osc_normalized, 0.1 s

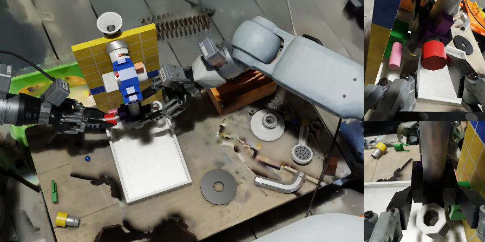R 489 -34 114, 6 86 -50, 100 -7 -1, 50. L 496 42 116, -30 -84 -45, -89 7 46, 30. Camera 100 30 984, 35 -15 -92, -39 -92 0

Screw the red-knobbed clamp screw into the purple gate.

[0.000, 0.000, 0.000, 0.000, 0.000, 0.000, 0.84, 0.001, -0.001, -0.003, -0.004, -0.093, 0.000, 1.00]
